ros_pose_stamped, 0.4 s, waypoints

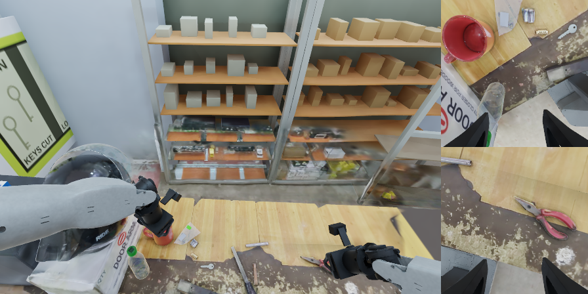R 468 -306 205, 41 11 -90, 26 -97 0, 50. L 539 254 245, 8 -6 -99, -56 -83 0, 50. Base. Head 0 40. Camera 157 62 915, 77 0 -63, 1 -100 2
right_pose: {position: {x: 0.4679, y: -0.3062, z: 0.2045}, orientation: {x: -0.967, y: -0.127, z: -0.217, w: 0.028}}
right_gripper: {position: 0.0501}
left_pose: {position: {x: 0.5395, y: 0.2535, z: 0.2453}, orientation: {x: 0.955, y: -0.294, z: 0.048, w: 0.017}}
left_gripper: {position: 0.0499}
base: {forward: 0.0000, left: 0.0000, turn_left: 0.000}
head: {pan: 0.000, tilt: 0.697}

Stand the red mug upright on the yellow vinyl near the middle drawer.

right_pose: {position: {x: 0.4677, y: -0.3061, z: 0.2043}, orientation: {x: -0.968, y: -0.127, z: -0.217, w: 0.028}}
left_pose: {position: {x: 0.5395, y: 0.2536, z: 0.2454}, orientation: {x: 0.955, y: -0.294, z: 0.049, w: 0.017}}
left_gripper: {position: 0.0494}
base: {forward: 0.0087, left: 0.0000, turn_left: 0.000}
